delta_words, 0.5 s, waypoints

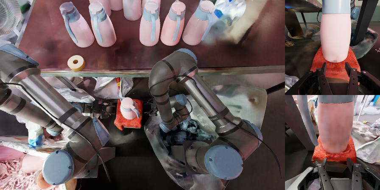R 32 998 252, -77 64 -2, -3 0 100, 64. L -216 1005 243, 90 43 3, 4 -1 -100, 61. Camera 750, 1 94 34, 100 -1 0

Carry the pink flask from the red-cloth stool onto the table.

R left 17 down 23 near 2 tipaway 0 open 1 L right 16 down 18 near 1 tipaway 0 open 1
